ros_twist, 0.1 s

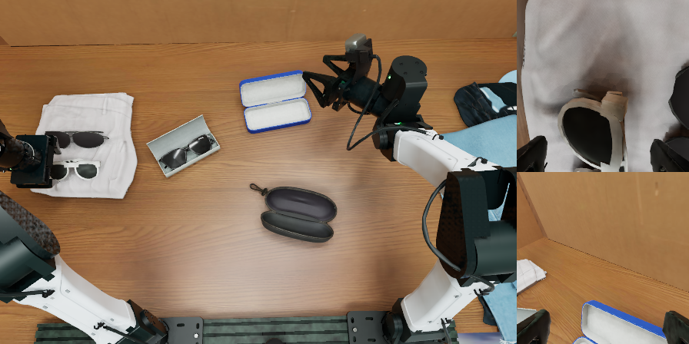R 509 -103 211, 66 74 -14, 70 -67 -23, 68. L 361 490 71, 19 -1 -98, 98 -2 19, 61. Camera 60 34 801, 35 -1 -94, -3 -100 0

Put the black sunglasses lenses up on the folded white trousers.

right_twist: {linear: {x: 0.000, y: 0.000, z: 0.000}, angular: {x: 0.00, y: 0.00, z: 0.00}}
right_gripper: {position: 0.068}
left_twist: {linear: {x: -0.017, y: -0.071, z: 0.134}, angular: {x: 0.33, y: -0.18, z: -0.45}}
left_gripper: {position: 0.062}
